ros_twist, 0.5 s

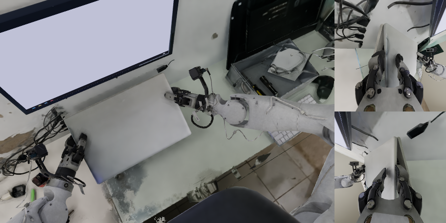R 558 -208 179, 77 62 -15, 36 -62 -69, 23. L 560 134 180, 77 -62 -15, -37 -62 69, 27. Camera 189 12 914, 38 -22 -90, -50 -86 0

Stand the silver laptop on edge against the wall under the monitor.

right_twist: {linear: {x: 0.046, y: 0.008, z: 0.019}, angular: {x: -0.01, y: -0.37, z: 0.00}}
right_gripper: {position: 0.000}
left_twist: {linear: {x: 0.046, y: 0.009, z: 0.015}, angular: {x: 0.01, y: -0.37, z: 0.00}}
left_gripper: {position: 0.000}
